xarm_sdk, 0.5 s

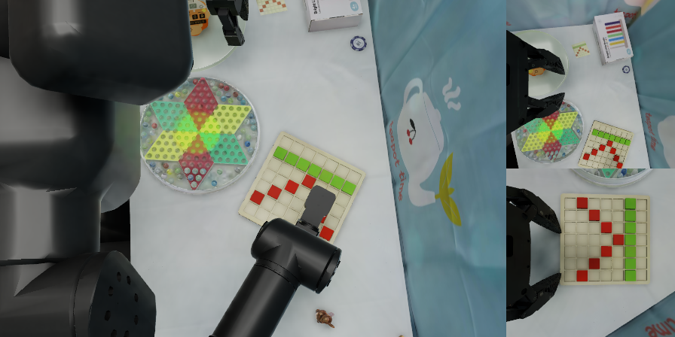R 272 -143 -14, 6 11 -99, 85 -53 0, 95. L 190 310 141, 20 -4 -98, -19 -98 0, 49. Camera 178 -210 1092, 1 22 -98, 100 -7 0
right.set_servo_cartesian([272.2, -143.3, -13.5, -179.8, -7.1, 58.2])
right.set_gripper_position(850)
left.set_servo_cartesian([190.1, 310.2, 140.9, -179.8, -11.8, -11.2])
left.set_gripper_position(443)

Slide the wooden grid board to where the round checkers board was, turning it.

right.set_servo_cartesian([275.7, -137.7, -12.4, -179.7, -7.3, 58.8])
right.set_gripper_position(841)
left.set_gripper_position(447)
